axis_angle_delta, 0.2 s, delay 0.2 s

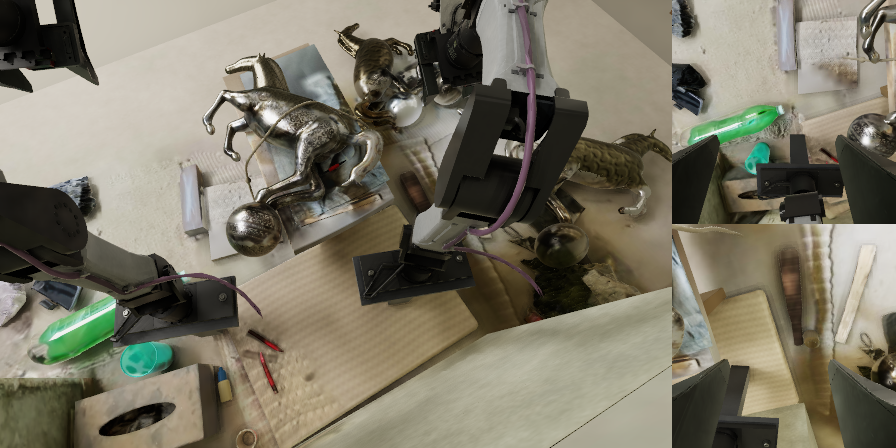R 276 -324 412, 40 2 -92, 7 -100 1, 74. L 278 276 551, 47 2 -88, 0 -100 -2, 87. Camera -165 -44 946, 37 -6 -93, -16 -99 0

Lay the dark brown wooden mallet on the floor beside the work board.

right position: -0.1 -1.7 -7.1; rotation: 0.05 0.43 0.90 6.2; gripper: 7.4
